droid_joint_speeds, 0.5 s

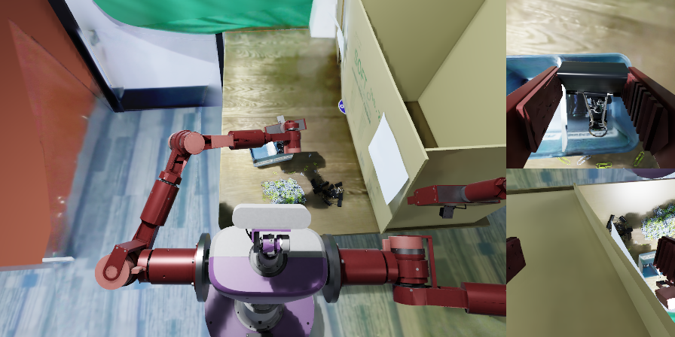R joints 109 22 -45 -115 136 114 -135, 186 -472 443, 31 5 -95, -2 100 5, 92. L joints -22 111 33 -62 -93 62 -98, 639 -81 182, 57 5 -82, 20 -98 9, 40. Camera -181 38 1262, 50 0 -87, 0 -100 0

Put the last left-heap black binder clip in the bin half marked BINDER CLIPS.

[0.00, 0.00, 0.00, 0.00, 0.00, 0.00, 0.00, 0.00, 0.61, 0.11, -0.04, 0.39, 0.51, 0.00, -0.02, 0.81]
